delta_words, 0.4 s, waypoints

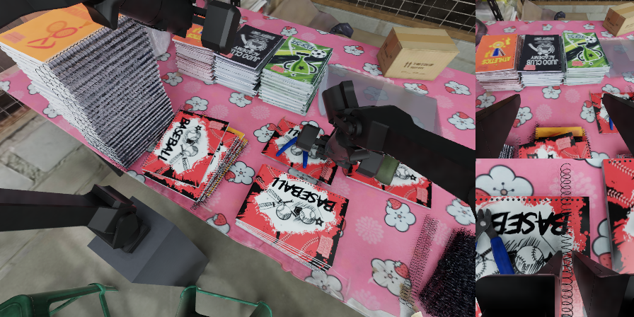R 245 492 308, 20 91 35, 87 0 -50, 8. L -58 218 411, 41 62 66, 85 -1 -52, 86. Camera 516, -1 85 52, 100 1 0

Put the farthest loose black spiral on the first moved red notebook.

R down 1 tipaway 0 open 15 L right 0 tipaway 0
